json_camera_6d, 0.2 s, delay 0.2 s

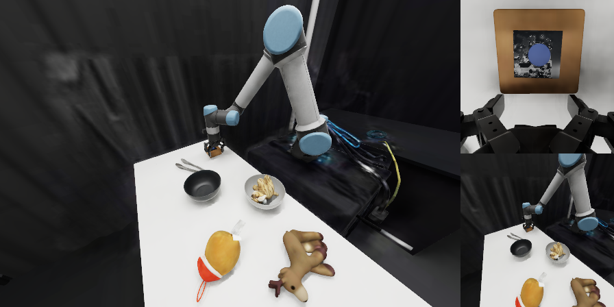R -92 -2 889, 6 83 55, 86 -32 39, 81. Camera 524, -6 -83 -56
{"arm": {"position": [-0.092, -0.002, 0.889], "rotation": [-0.507, -0.451, 0.735, 0.860, -0.324, 0.395], "gripper": 0.081}}

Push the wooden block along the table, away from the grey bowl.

{"arm": {"position": [-0.089, -0.018, 0.870], "rotation": [-0.505, -0.454, 0.734, 0.861, -0.317, 0.397], "gripper": 0.085}}
